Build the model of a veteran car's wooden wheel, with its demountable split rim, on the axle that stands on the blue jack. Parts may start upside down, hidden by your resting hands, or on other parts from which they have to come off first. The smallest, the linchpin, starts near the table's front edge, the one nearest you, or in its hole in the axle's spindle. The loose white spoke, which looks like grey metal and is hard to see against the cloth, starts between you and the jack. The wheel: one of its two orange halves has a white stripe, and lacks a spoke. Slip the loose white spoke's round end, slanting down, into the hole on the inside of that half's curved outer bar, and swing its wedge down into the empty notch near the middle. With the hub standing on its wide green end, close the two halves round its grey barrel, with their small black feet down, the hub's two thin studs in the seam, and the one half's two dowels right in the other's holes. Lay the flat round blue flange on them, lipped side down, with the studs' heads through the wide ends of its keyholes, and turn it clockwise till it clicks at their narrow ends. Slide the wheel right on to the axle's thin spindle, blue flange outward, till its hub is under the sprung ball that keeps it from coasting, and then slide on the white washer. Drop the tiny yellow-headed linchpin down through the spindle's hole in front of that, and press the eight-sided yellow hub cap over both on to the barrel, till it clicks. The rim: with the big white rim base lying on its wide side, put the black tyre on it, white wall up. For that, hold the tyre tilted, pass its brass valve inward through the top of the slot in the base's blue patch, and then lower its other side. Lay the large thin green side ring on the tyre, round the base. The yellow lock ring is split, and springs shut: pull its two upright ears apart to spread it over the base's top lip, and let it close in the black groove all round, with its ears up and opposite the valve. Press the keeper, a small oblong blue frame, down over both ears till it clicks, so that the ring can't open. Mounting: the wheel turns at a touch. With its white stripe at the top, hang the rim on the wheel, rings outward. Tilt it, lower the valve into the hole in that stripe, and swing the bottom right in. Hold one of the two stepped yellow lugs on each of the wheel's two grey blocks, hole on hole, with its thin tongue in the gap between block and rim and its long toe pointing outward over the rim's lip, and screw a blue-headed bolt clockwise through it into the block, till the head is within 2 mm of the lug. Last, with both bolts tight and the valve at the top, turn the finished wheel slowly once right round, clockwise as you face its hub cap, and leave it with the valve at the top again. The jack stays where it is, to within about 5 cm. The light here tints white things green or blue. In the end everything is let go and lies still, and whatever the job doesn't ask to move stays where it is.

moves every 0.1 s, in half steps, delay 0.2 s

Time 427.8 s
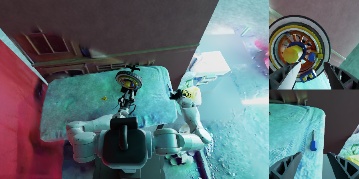C560 R587819431478557579597501526051e598747309 L492781413527499596579443478044e404761324

L496502491
L496500491e499508485
L497500493e498508484
L497500493
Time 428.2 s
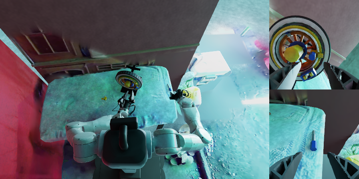C560 R587819431478557579597501526051e598747309 L492781411527500596579443478044e403761323

L498500494
hold
hold
hold
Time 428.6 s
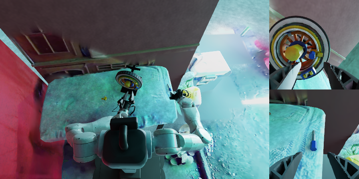C560 R587819431478557579597501526051e598747309 L492781410527500596579443478044e403761321

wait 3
L494508502500504506500e493492503
L481532505503514525500e469472508
L450564510502524546500e443442513
L404596513497530561500e423418510
L353614513489530566500e416400498
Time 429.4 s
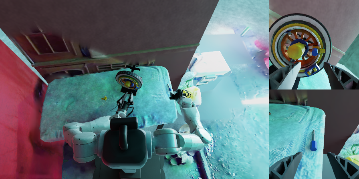C560 R587819431478557579597501526051e598747309 L489786410534502594584454471044e398757321

L305616503480522565500e418394482
L278602490474512557500e429400465
L285578474471504543500e445416457
L322552469476498528500e461436459
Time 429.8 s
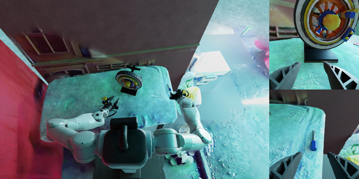C560 R587819431478557579597501526051e598747309 L456810410545532584589491456044e382738319

L391526477486498514500e479462474
L460508491493500505500e492486490
L494498502
L501496504
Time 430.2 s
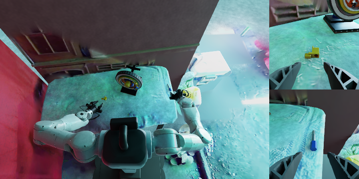C560 R587819431478557579597501526051e598747309 L425820404537551577590500456044e374726312

L499498503
L499498503
hold
hold
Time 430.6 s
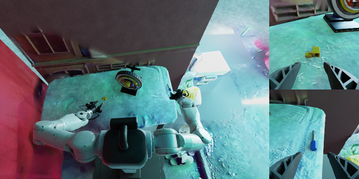C560 R587819431478557579597501526051e598747309 L425820404537552577590500456044e374726312

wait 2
L504504511500498500508
L510510520500498500508
L515514522500500500505
L509516518
L508516516
